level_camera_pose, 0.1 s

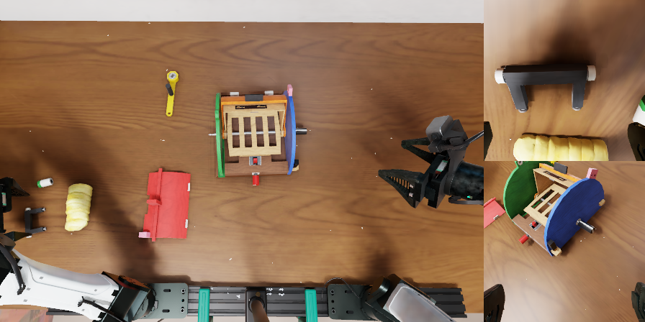R 280 553 189, -69 53 50, 67 21 71, 83. L -496 737 123, 23 97 10, -23 -4 97, 90. Camera 786, 0 95 32, 100 0 0
R570638297431553550567521571083 L376684281523597510477496597090

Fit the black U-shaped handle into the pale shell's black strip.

L377687279524597506477500597090
